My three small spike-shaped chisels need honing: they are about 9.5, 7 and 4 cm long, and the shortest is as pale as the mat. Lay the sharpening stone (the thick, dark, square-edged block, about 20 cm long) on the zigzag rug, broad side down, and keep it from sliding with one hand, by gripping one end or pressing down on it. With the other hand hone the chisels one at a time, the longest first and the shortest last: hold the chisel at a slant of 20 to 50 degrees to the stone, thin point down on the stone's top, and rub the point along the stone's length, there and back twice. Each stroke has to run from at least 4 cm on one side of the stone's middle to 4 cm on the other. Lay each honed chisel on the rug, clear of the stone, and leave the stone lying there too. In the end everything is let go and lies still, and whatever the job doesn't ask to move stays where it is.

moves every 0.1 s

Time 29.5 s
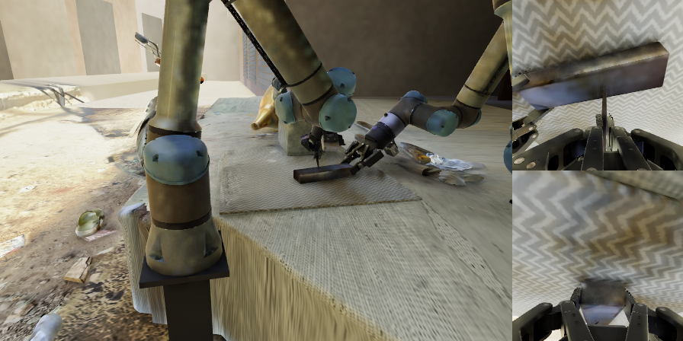C518 R572583496429567478530500405057 L548572499497577564400500496007

L512500503
L516500505
L516500505501500500493
L515501505
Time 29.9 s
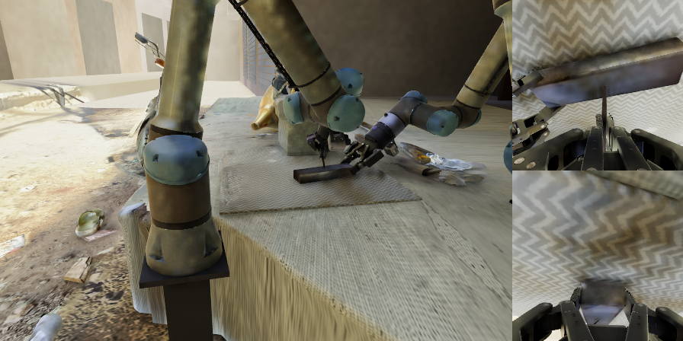C518 R572583496429567478530500405057 L554572501498576565400500496007

L516501505
L512500504
L512500504501500500493
L512500504
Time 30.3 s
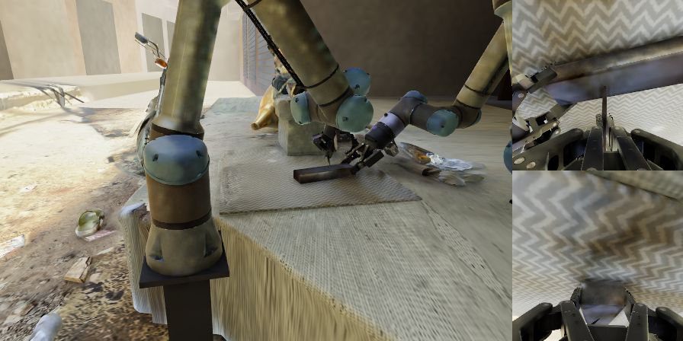C518 R572583496429567478530500405057 L558571502498576566400500496007

L516501505
L516500505501500501493
L515501505
L515500505
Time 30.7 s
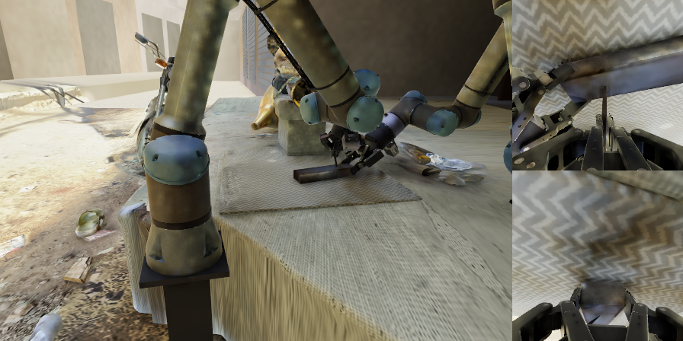C518 R572583496429567478530500405057 L564571504497575566400500496007

L511501503501500500493
L503501500
L494501498
L488501496
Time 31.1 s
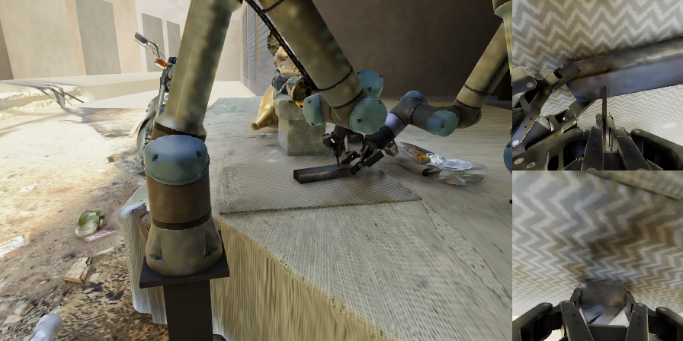C518 R572583496429567478530500405057 L565571504497574567400500496007

L485501495501500500493
L484501495
L484501495
L490501496
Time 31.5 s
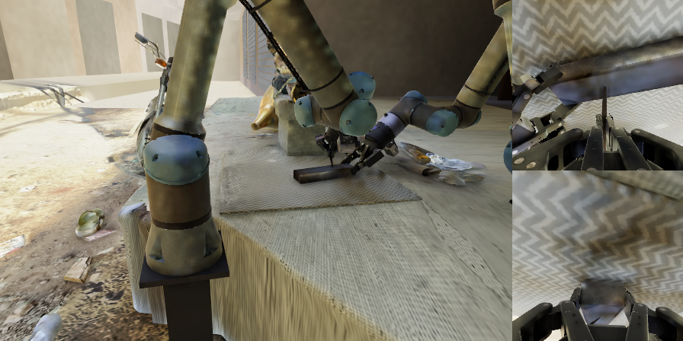C518 R572583496429567478530500405057 L559572503497574568400500497007

L489501496
L488501496501500500493
L484500495
L485500495502500500493
